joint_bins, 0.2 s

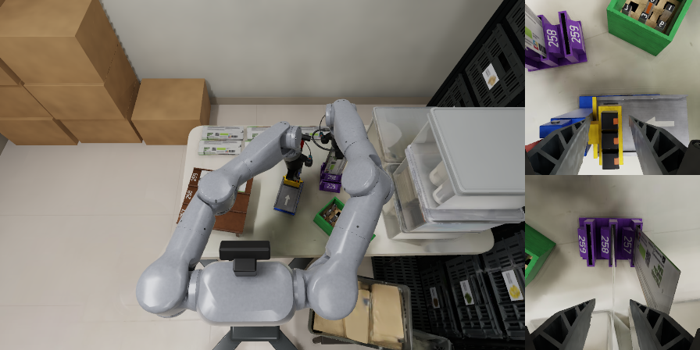R joints 19 -63 -56 -46 37 17 74, 546 -363 214, 0 -24 -97, 99 -16 4, 30. L joints 4 -107 5 -29 -23 24 -75, 469 -185 176, -7 -28 -96, -95 32 -2, 35. Camera -91 -32 1212, 48 -1 -88, -1 -100 1

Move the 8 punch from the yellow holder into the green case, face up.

138 127 127 130 127 125 139 92 132 127 128 132 128 124 131 106
